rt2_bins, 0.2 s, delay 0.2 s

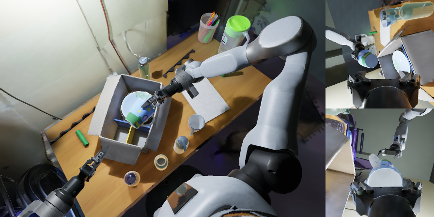R 402 -90 330, 1 100 1, -19 -1 98, 89. L 352 108 339, 33 -87 -37, 12 43 -90, 89. Camera 147 11 963, 30 -25 -92, -63 -77 0

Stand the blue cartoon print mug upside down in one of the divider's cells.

0 122 129 130 144 139 122 137 129 108 136 125 131 117 31
